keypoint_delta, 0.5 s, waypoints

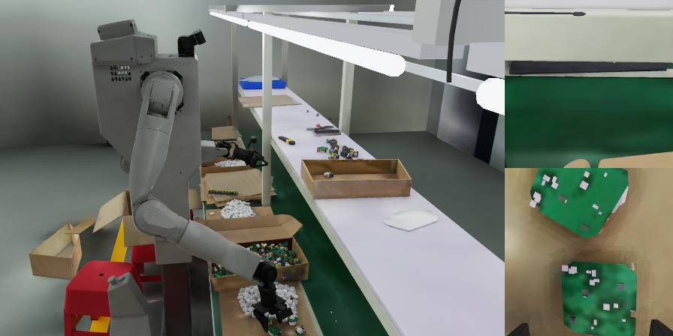R 72 1076 1303, 14 99 -8, -81 7 -58, 62. L 57 726 2088, 93 34 15, 16 0 -99, 89. Camera 1115, 0 34 94, 100 0 0

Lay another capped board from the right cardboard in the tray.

R506511493503499496503499497 L500500500499500505501500496
